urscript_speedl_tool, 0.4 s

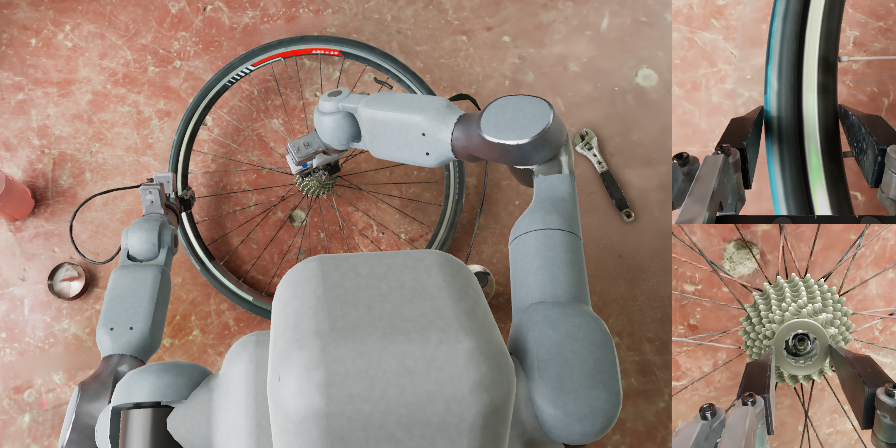R -42 1279 520, -17 98 9, -47 -16 87, 37. L -367 1358 503, -6 76 64, 100 1 7, 48. Camera 1432, 0 96 29, 100 0 0

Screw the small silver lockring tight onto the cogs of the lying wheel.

speedl(in_tool([-0.002, 0.002, 0.010, 0.00, 0.00, -0.01]), a=5) # right
rq_move(192) # right
speedl(in_tool([-0.002, 0.000, 0.000, 0.00, 0.00, 0.00]), a=5) # left
rq_move(177) # left
